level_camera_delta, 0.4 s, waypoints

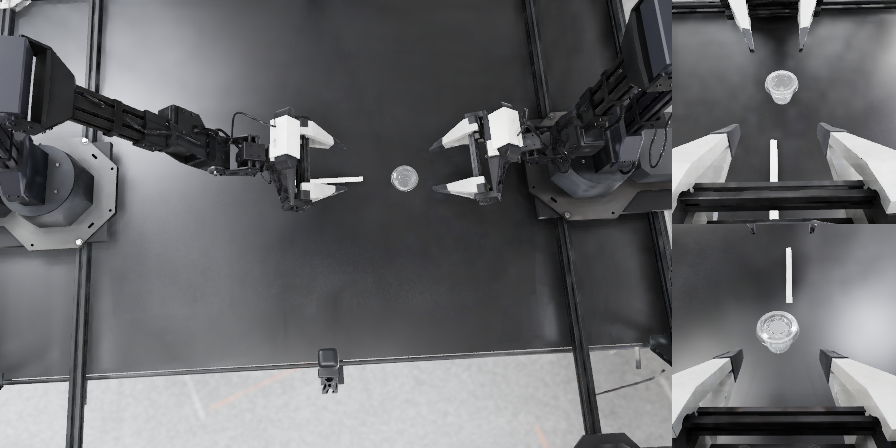R 172 917 320, -91 40 -6, -6 1 100, 66. L -3 886 310, 91 41 4, 4 2 -100, 66. Camera 971, -1 97 24, 100 1 0

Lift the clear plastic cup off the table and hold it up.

R499499500500499501500 L503488501499499497500
